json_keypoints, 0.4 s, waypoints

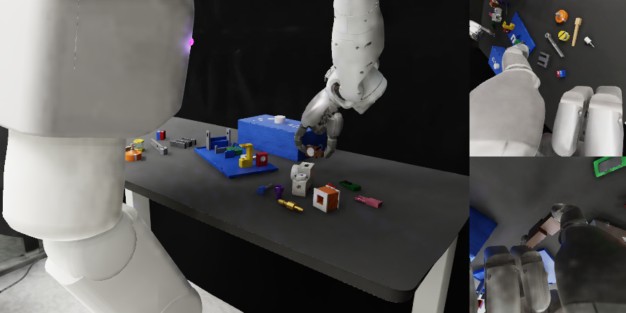R 462 -234 60, 25 -2 -97, -11 -99 -1, 51, tips -47 -70 198, -45 -132 198, -19 -80 96, 0 -82 92, 20 -87 81. L 311 490 291, -41 -66 -63, 36 52 -78, 96, tips -57 49 199, -60 161 196, -17 78 100, 1 80 93, 21 82 84. Camera -416 -699 347, 73 62 -30, 65 -76 0
{"right": {"points": [431.2, -231.0, 176.1, 465.6, -198.5, 60.3, 458.0, -268.6, 59.9], "thumb": [-47.2, -69.8, 198.5], "index": [-45.2, -132.3, 198.3], "middle": [-19.2, -79.9, 96.5], "ring": [0.2, -82.0, 92.4], "little": [20.0, -87.5, 80.9]}, "left": {"points": [360.9, 568.3, 366.7, 331.8, 519.9, 246.0, 290.6, 459.3, 335.9], "thumb": [-56.7, 48.9, 198.8], "index": [-60.3, 161.3, 195.7], "middle": [-16.6, 78.2, 100.3], "ring": [1.2, 79.7, 92.9], "little": [20.8, 82.4, 84.1]}}

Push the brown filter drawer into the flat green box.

{"right": {"points": [462.6, -107.5, 222.1, 500.8, -80.7, 110.8, 489.7, -103.0, 104.6]}, "left": {"points": [360.9, 568.3, 366.9, 331.9, 520.0, 246.1, 290.6, 459.4, 336.0]}}
